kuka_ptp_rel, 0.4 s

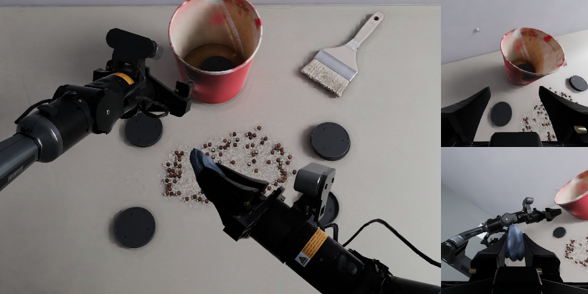R joints 66 70 -24 24 -44 36, 200 3 292, 64 77 1, 45 -37 -82, 27. L joints -25 102 -61 -14 6 9, 424 97 153, 67 -33 -66, -39 -92 7, 93. Camera -2 -8 850, 40 1 -92, 0 -100 -1

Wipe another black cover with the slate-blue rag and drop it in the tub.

R: PTP_REL {A1 -0.52, A2 -0.05, A3 -0.01, A4 -1.34, A5 0.33, A6 25.86}
R: GRIP(0.0)
L: PTP_REL {A1 1.19, A2 1.01, A3 5.56, A4 -0.12, A5 -4.49, A6 -0.12}
L: GRIP(93.6)
